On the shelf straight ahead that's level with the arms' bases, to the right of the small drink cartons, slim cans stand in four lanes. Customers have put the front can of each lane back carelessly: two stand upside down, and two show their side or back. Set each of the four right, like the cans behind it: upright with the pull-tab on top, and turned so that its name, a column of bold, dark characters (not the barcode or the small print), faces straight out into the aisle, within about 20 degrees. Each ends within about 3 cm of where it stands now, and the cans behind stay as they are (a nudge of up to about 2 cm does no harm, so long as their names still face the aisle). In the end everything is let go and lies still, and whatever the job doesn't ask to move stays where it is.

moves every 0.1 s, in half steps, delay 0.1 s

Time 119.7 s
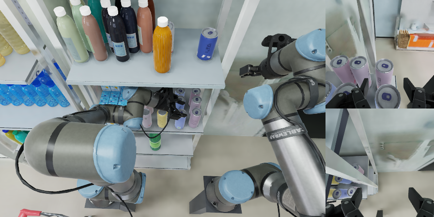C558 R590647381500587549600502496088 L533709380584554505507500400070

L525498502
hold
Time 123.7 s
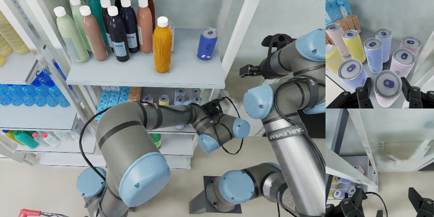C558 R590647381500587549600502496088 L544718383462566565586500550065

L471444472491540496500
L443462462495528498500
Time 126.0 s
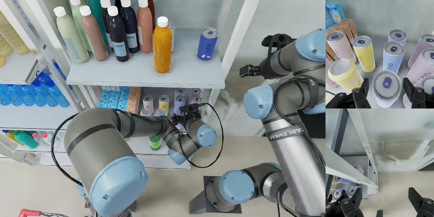C558 R590647381500587549600502496088 L524719381478566572596500529066

L500500500500500500460
L502492501500512500460
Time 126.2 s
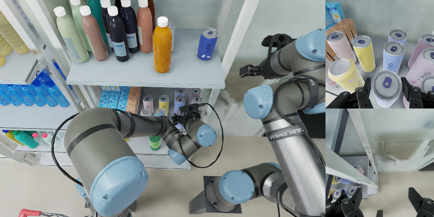C558 R590647381500587549600502496088 L524719381478566572596500529058

L502486501500524500460
L504484500496544498460
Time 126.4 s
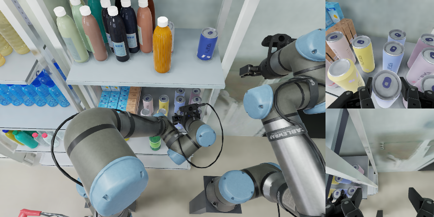C558 R590647381500587549600502496088 L524719381481566573597500525055

L504488500494556499460
L506492501491566500490
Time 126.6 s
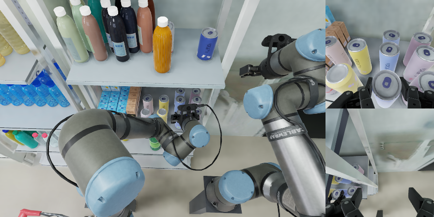C558 R590647381500587549600502496088 L525718381491567574599500512055

L506492501491568500490
L506492501493568501490
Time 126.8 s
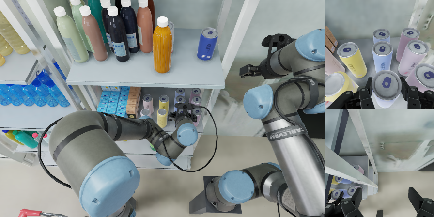C558 R590647381500587549600502496088 L525718381506569572600501491055

L504494500495568502490
L504496500497568501490
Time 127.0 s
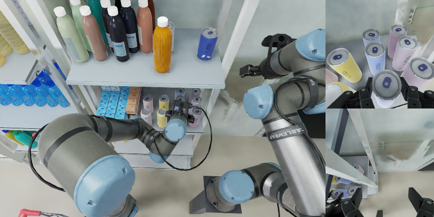C558 R590647381500587549600502496088 L526717381521571567595500469055

L504494500498570499490
L504496500501570498490
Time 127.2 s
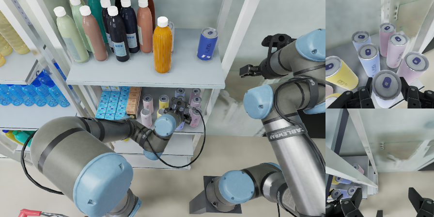C558 R590647381500587549600502496088 L526717380535572560587500450055

L504496500506568496490
L503500497508564492490
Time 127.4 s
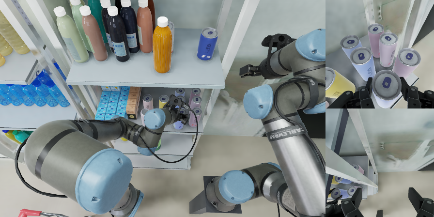C558 R590647381500587549600502496088 L527717380547572551573500432055

L503502497509562489490
L503506499507550490490
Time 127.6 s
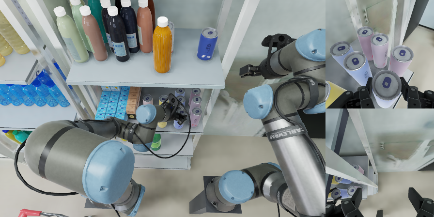C558 R590647381500587549600502496088 L527717380559569542558500419055

L503508499505538493490
L501506498501518498515
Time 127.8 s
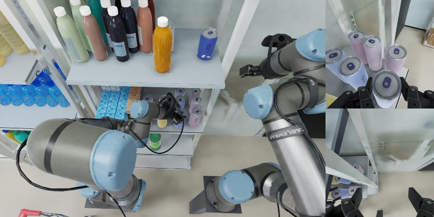C558 R590647381500587549600502496088 L527718380567566533545500411055

L502502501501508498515
L496470500500482500515
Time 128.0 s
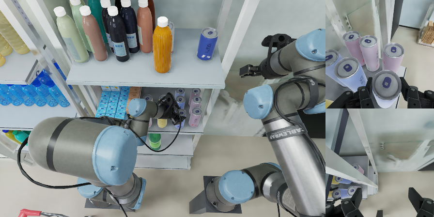C558 R590647381500587549600502496088 L527719380569566530540500408057

L489442500502462501510
L469440491497442507500
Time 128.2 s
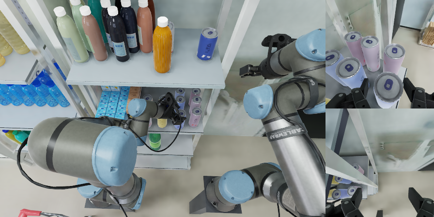C558 R590647381500587549600502496088 L527716380567566534545500411070

L455462487493436512500
L438484482492428509500
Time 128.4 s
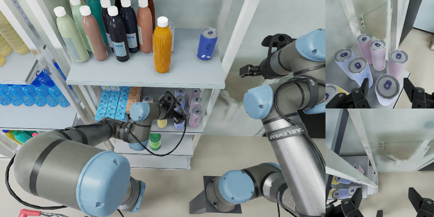C558 R590647381500587549600502496088 L524711379558568545561500421070

L430490480497422503500
L424496480501420498500
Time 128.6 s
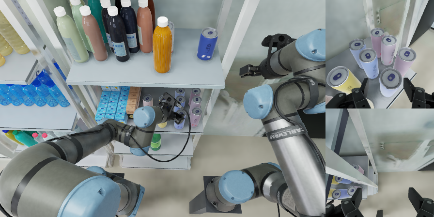C558 R590647381500587549600502496088 L518710377545571555577500437070

L425496478503420499500
L425496478502420501500
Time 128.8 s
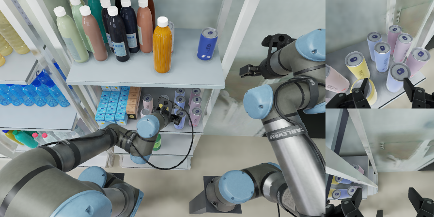C558 R590647381500587549600502496088 L511710376530570564591500458070

L424496475502420501500
L451494487500450500500
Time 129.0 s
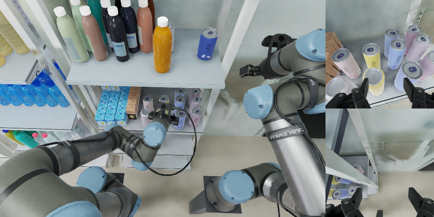C558 R590647381500587549600502496088 L504710373512570570598500482070

L481494494501478498500
L502496501
